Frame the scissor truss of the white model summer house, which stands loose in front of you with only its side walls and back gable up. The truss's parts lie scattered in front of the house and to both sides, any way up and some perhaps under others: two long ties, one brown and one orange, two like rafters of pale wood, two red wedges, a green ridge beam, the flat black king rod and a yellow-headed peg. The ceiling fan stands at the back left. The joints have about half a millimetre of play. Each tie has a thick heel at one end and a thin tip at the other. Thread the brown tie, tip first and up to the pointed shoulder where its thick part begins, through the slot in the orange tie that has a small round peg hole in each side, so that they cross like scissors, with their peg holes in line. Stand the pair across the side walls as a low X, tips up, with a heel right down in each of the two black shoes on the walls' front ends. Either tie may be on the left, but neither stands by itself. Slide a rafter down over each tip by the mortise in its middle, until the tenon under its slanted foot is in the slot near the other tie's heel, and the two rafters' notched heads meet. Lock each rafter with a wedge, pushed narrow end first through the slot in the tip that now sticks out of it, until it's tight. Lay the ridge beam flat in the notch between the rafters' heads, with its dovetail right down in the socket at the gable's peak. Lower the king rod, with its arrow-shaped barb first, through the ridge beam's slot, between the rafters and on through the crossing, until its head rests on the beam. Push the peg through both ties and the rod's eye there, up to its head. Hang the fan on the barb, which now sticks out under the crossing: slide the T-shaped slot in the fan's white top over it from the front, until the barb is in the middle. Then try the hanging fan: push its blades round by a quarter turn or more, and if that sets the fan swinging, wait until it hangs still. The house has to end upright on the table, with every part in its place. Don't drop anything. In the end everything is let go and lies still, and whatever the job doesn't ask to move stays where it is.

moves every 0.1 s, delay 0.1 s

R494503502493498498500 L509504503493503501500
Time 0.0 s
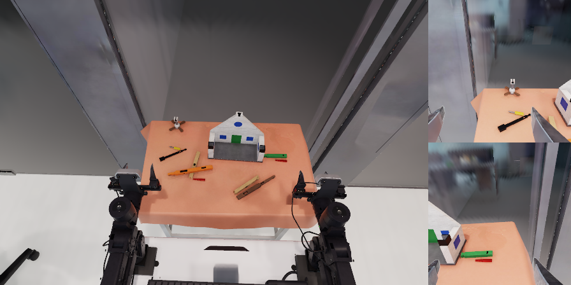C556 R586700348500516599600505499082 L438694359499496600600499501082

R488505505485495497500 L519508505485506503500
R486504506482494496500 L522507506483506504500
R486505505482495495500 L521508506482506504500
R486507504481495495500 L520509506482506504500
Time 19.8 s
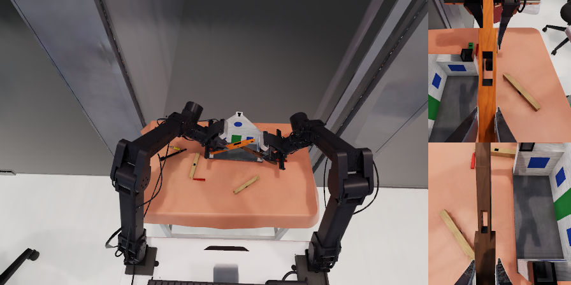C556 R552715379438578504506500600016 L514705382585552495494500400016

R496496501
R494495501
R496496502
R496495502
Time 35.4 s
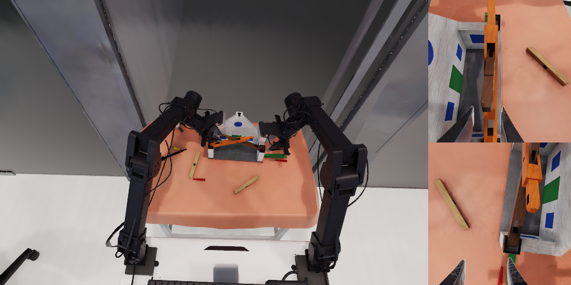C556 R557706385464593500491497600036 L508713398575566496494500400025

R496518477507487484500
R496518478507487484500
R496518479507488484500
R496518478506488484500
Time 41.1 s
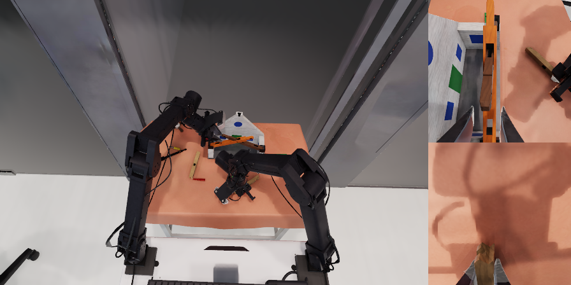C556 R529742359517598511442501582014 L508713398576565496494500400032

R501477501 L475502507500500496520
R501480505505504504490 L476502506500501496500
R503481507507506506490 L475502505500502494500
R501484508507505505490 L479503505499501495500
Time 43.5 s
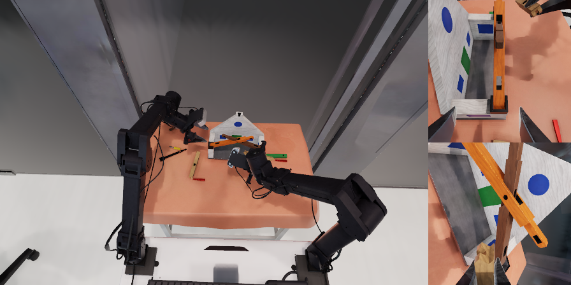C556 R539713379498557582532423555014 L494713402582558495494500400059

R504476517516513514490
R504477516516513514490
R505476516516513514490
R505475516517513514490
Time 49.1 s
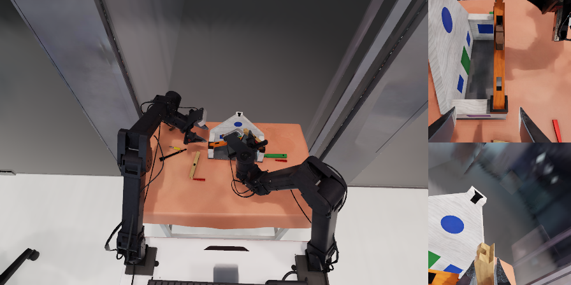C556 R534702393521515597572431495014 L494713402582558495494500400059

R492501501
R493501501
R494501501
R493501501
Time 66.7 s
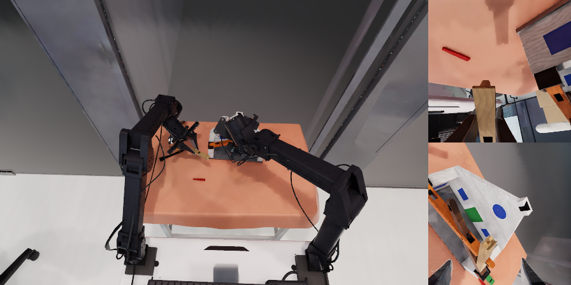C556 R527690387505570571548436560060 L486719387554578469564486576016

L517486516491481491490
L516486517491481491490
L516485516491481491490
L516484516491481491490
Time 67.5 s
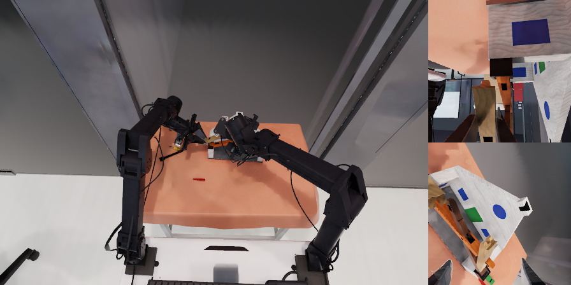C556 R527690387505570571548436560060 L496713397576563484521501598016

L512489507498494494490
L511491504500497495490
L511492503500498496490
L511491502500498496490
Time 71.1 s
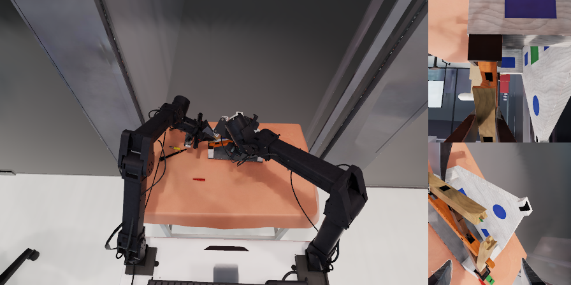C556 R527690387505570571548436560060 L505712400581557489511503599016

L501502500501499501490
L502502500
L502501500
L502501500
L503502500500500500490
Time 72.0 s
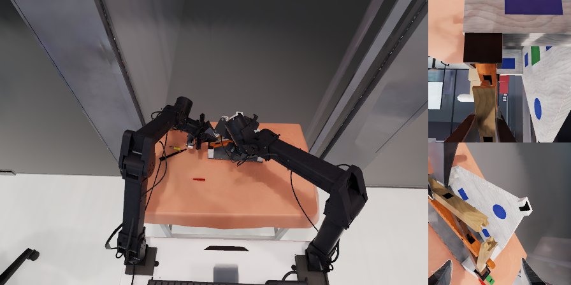C556 R527690387505570571548436560060 L507713400581558490510502599016

L506503500
L506504500
L507505500
L505505500
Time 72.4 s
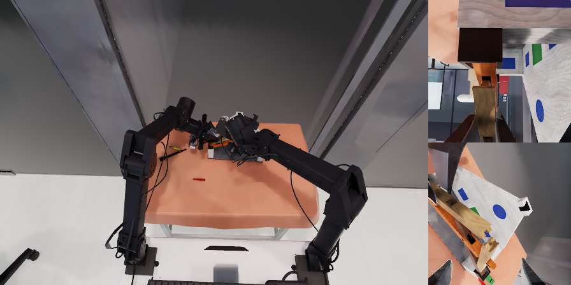C556 R527690387505570571548436560060 L509713399581558491510502599016

L504504500
L504504500
L504504499
L504504499
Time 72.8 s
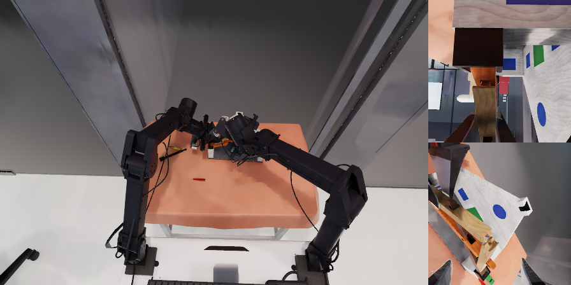C556 R527690387505570571548436560060 L511714399581558491510502599016

L503502500
L502502500
L501502500
L501502500
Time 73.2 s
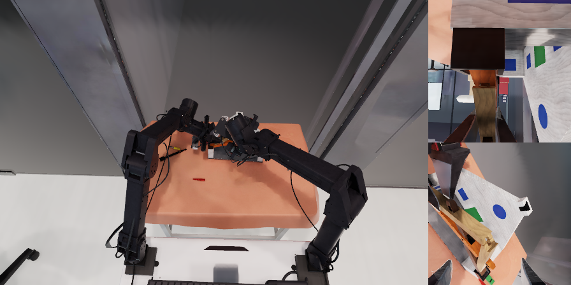C556 R527690387505570571548436560060 L511714399581558491510502599016

hold
hold
hold
hold
L500500500500500500514
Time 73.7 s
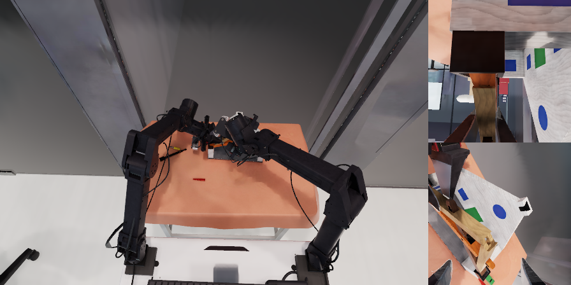C556 R527690387505570571548436560060 L512715399581558491510502599016

L500500500500500500509
L500500500500500500506
hold
hold
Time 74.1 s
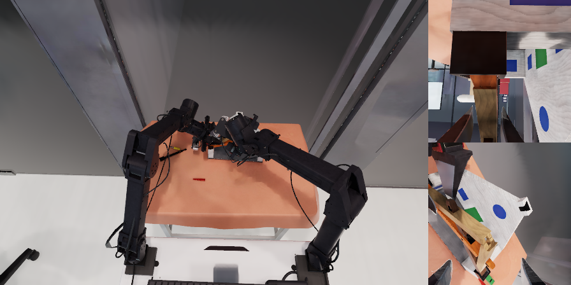C556 R527690387505570571548436560060 L512715399581558490510503599025

hold
R511510501497497502461 L494496501
R522520502493493504461 L488493501
R525521503492492504475 L487491500
R522518503493490505494 L487488499
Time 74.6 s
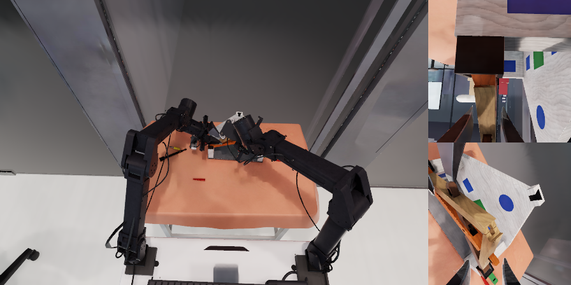C556 R533696387501575566547441566024 L509715400581558490509504600025

R522520502492489505500 L488486498
R522520502492489505500 L488487498
R522520501493489505500 L493491498
R522521500492489505500 L497494498
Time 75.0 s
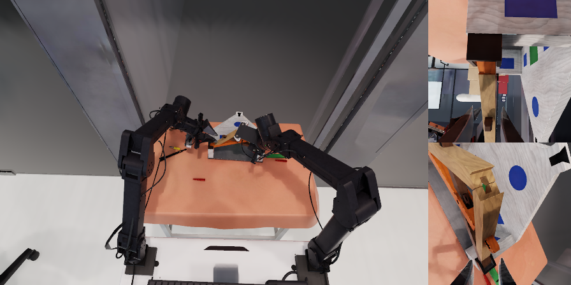C556 R544704388490582556542453577021 L505712400581558491509503600025

R521520501492489504500 L500495498
R521522500492489504500 L500495498
R523526498490488504500 L500495498
R523526497490489504500 L500495498
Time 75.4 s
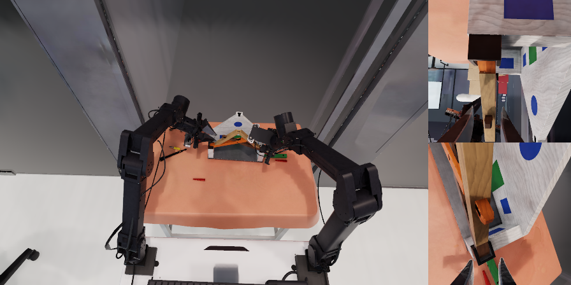C556 R554712390479586546535463586021 L504711400581558490509503600025

R522525497490489505500 L500496499
R522523498491488505500
R522522498491489505500
R522522497490488505500
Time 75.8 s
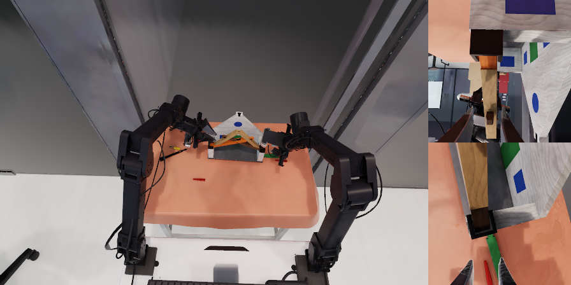C556 R566721391470590532527476593021 L504710400581558490510503599025

R521522496490488506500
R520521495491489505500
R511513494494492504500
R507509494495494504500
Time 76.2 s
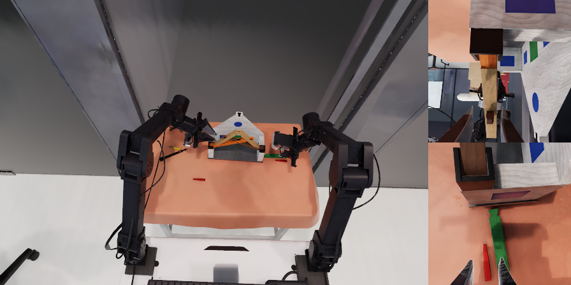C556 R576729392463591518517487598021 L504710400581558490510503599025

R507509496495494505500
R509510496494495504500
R507509494494496504500
R503506495496496504500
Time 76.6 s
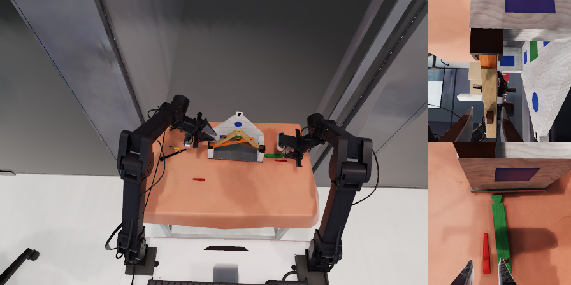C556 R580733392460591512512493599021 L504710400581558490510503599025

R502505495496497503500
R502504495496497503500
R503503495496497503500
R503504495496498504500
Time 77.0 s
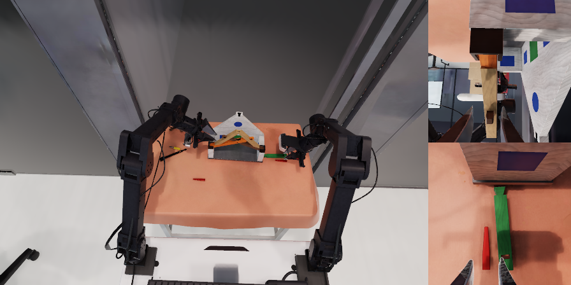C556 R582735392458591507508496600021 L504710400581558490510503599025

R501503495497498504500
R498501495498499503500
R497499495498499502500
R496499496498499502500
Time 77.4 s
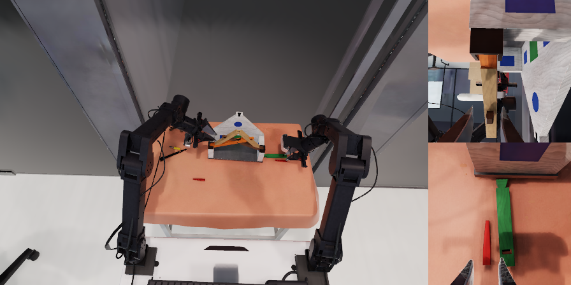C556 R584737392457590505506497600021 L504710400581558490510503599025

R496499496498500502500
R496500495498500502500
R497500495498500502500
R497499496
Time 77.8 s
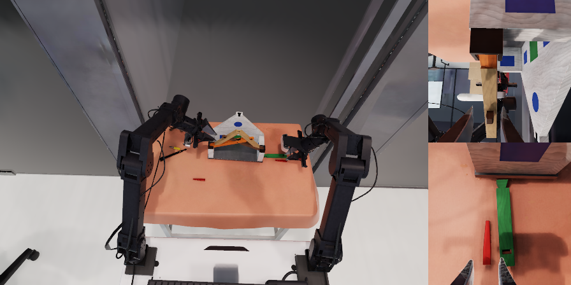C556 R584736392457590505506498600021 L504710400581558490510503599025

R497500498
R498500499
hold
hold
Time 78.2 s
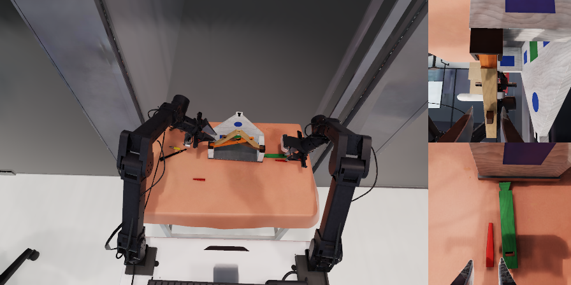C556 R583736392456590504506499600021 L504710400581558490510503599025

R501507499
R501512500
R501512501
R501509502
R501508502501501500500
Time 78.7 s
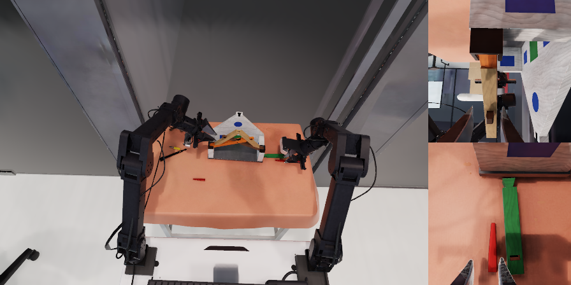C556 R583740391455589503506500600021 L504710400581558490510503599025

R501509502
R501506502
R501505502
R501506502
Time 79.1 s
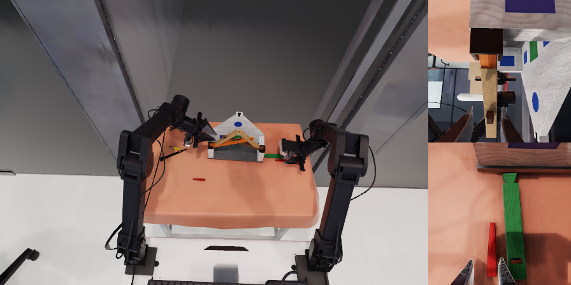C556 R583742391455589503506500600021 L504710400581558490510503599025

R501508502
R501505502
R501502502
R501502501500500500479
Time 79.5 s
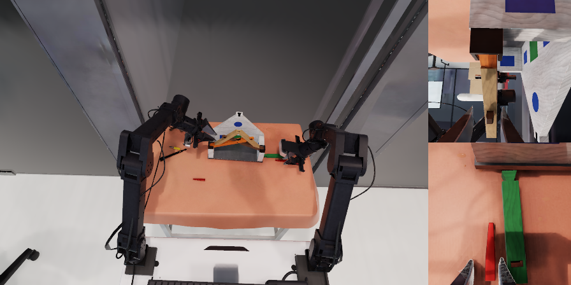C556 R583744391455589504506499600021 L504710400581558490510503599025

R501502501500500500479
R502502500500500499492
R502502500500500499492
R502502500500500499492
R502501500
R502501500
R502501500
R502501500
R502501500
R502501500
R502501500
R502501500
hold
R500488499500501500492 L500502495508501503535
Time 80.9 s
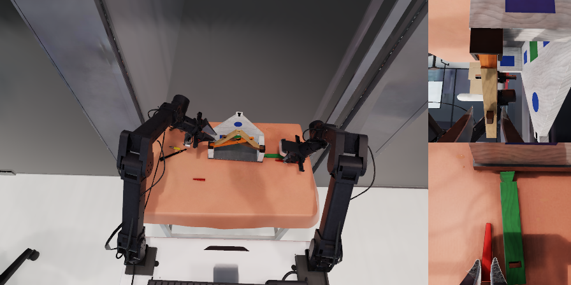C556 R583744392454589504507499600009 L504710400581558490510503599025

R499475498501502500492 L501505490515502506535
R493469495502507499492 L501506490520502508520
R484467493503511501492 L501508492522502508500
R477473491504515500492 L499508494522502508500
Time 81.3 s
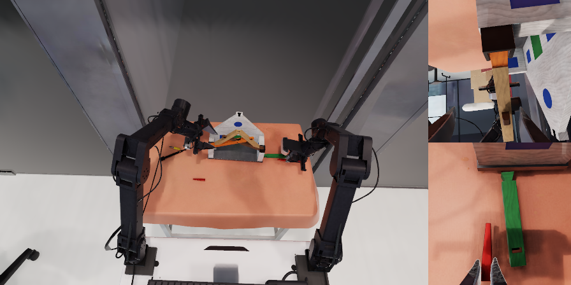C556 R584738389459591507513498599009 L505711395578563498513487598059

R474476490505518500492 L499508494522502508500
R474476491506520500492 L499507494522501508500
R474476493506520499492 L500507494523501508500
R475476492506520499492 L500506495523502508500
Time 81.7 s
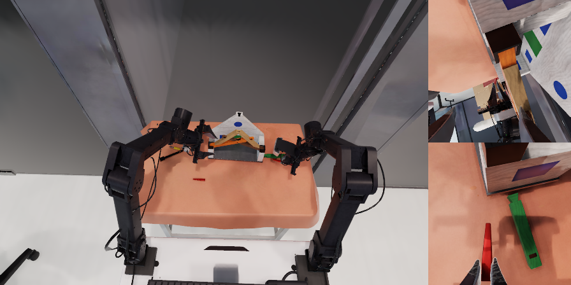C556 R575731383467592519533493594009 L504713389572568512519463591059

R475477491506521500492 L499506495523502508500
R475477490506521500492 L499506495523501508500
R475477490506520500492 L499505495523501508500
R476478491506520500492 L500504496523501508500
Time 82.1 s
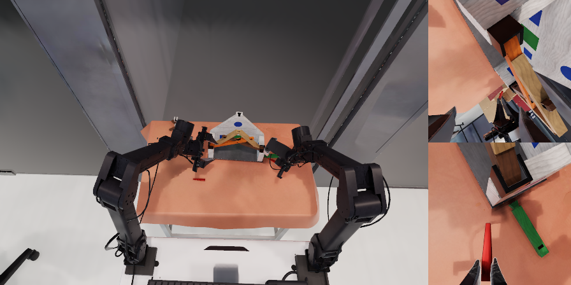C556 R567725377479593531555485582009 L504715384568568528526442577059

R476479491506521500492 L499503496523501508500
R477480494505521500492 L499503495523501508500
R477481497505521500492 L499503495523501507500
R478482500505520499492 L499503495523501507500
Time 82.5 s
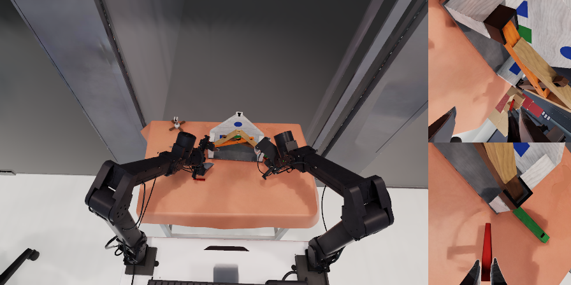C556 R558719373494591540573476565009 L504717380563565543535427559059

R479481502505520499492 L499502496523500507500
R480483503505521499492 L499500496524500507500
R480485501504521499492 L499500495524500507500
R480485501504521499492 L499500495524500507500
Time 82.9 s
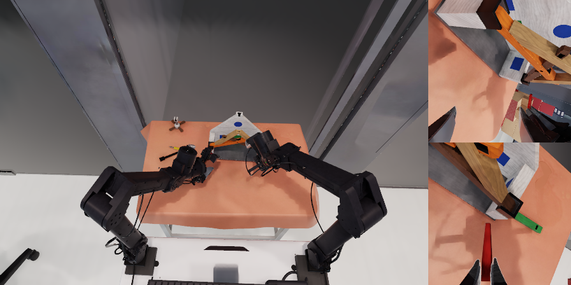C556 R550714374510589545585468543009 L505719374561556556543417537059

R481485500504521499492 L499499495523500507500
R482485500505521499492 L498498495523500507500
R482486499504520498492 L498500495523500507500
R489490498503513499492 L498499499516499504500
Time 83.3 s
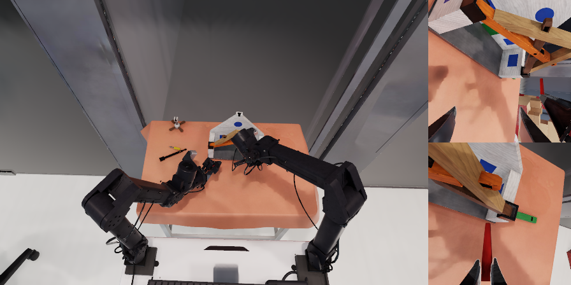C556 R541710375526585545591462519009 L505720370559545567551415512059

R492491499503512499492 L498497499515499503500
R491489502503512499492 L498498497516499504500
R490490502503510500492 L497500495515499505500
R494492502501507500492 L497497500510498502500
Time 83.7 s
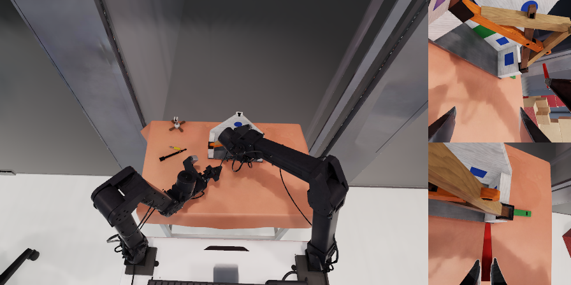C556 R537708376536583543591459503009 L505721367559535572555417496059

R497494505501504501492 L497497503505498500500
R497495506501503501492 L497498504503497500500
R497494506 L497500503502498501500
R497494506501502500492 L497500503
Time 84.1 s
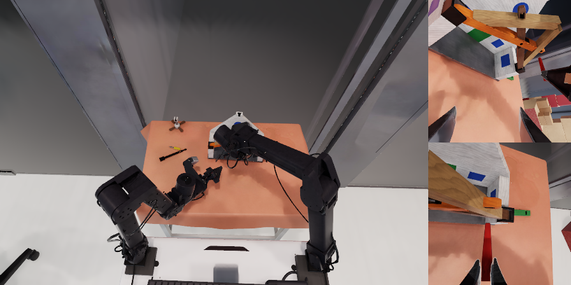C556 R535707378538582542591458499009 L505720367559532574555417491059

R498494505 L497500502
R498496502 L497500502
R499496500 L498500501
R498495500
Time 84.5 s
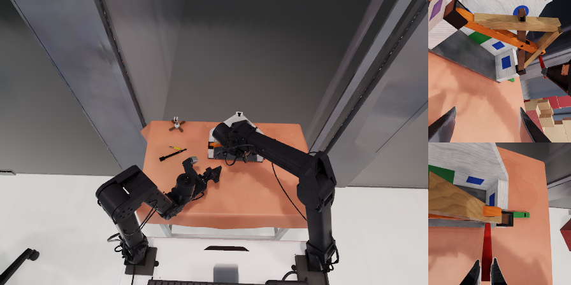C556 R535707380540582541591458497009 L505720367558531575556418491059

R498495500
R498495499
R498496499
R499496500
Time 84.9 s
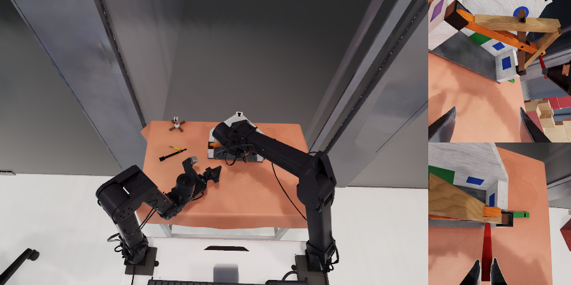C556 R535706380540582541591458497009 L505720367558531576556418491059

R499497500
R499497500
R500498500
hold
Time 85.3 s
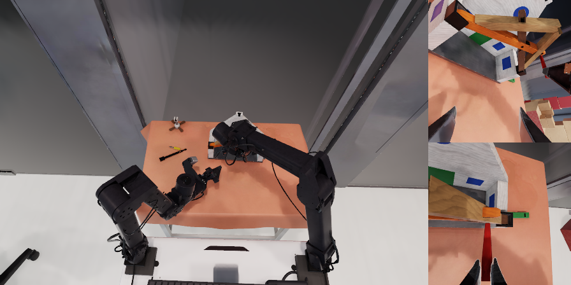C556 R535706380539582542591458497009 L505720367558531576556418491059

hold
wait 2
R500500501501501499492
R500500502502502498492
R500500503502502498492
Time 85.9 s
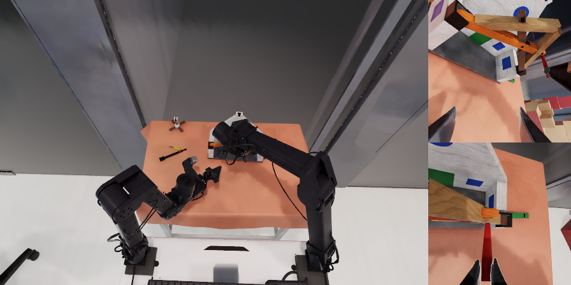C556 R535705380540581542591458495009 L505720367558531576556418491059

R500502503
R500503502
R500502502
R500503502
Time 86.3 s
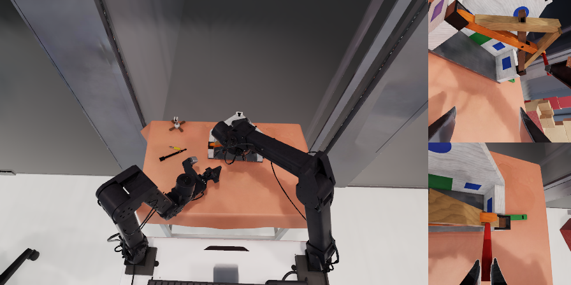C556 R535705381541581543590458494009 L505720367558531576556418491059

R500503501
R500502501
R500502501
R500503501
R500502500
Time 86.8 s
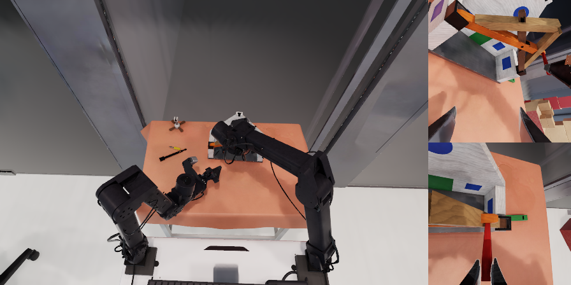C556 R534705382541580543590457494009 L505720367558531576556418491059

hold
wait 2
R501500501499500499492
R501500502498500498492
hold
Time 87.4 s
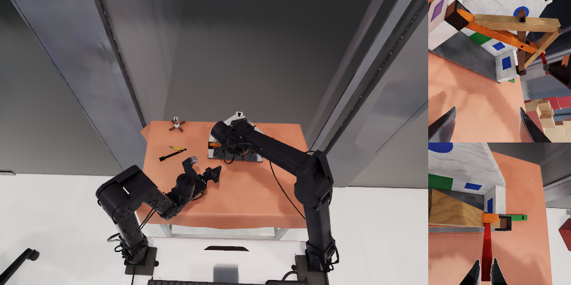C556 R534705382542580542590456494009 L505720367558531576556418491059

hold
R501500500
R501501501
hold
R500501502
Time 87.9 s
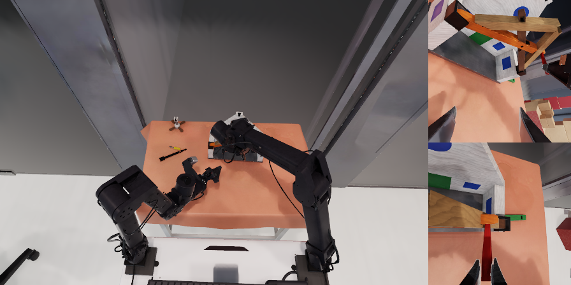C556 R535706382543580541589455495009 L505720367558531576556418491059

R499501502
R499500502
R499500503
R500499504
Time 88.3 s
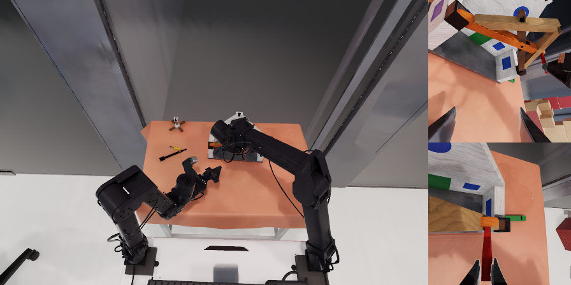C556 R535706383543580542589455495009 L505720367558531576556418491059

R500499502
hold
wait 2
R500499503498500500492
R501499505495499500492
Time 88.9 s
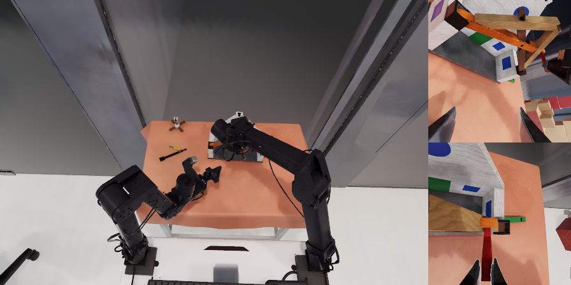C556 R535705384543580541589455495009 L505720367558531576556418491059

R501499505495499500492
R501500504496498500492
R501500505498497500492
R501501505498497501492
